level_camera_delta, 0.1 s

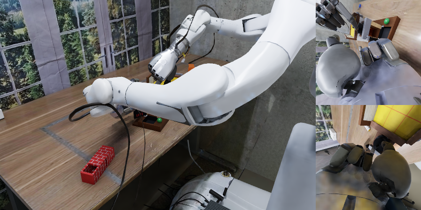R -4 421 912, -35 87 35, 79 7 61, 26, tips -69 -142 229, -66 -177 228, -38 -144 129, -10 -143 128, 2 -156 117. L -82 398 858, 77 -6 63, -22 91 35, 70, tips -74 123 224, -74 207 224, -30 148 125, -9 148 127, 6 160 114. Camera 550, 0 48 88, 100 0 0

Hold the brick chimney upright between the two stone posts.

R500498498500499500502i500501500m500500500 L500500500500500500503t500501500i500500500
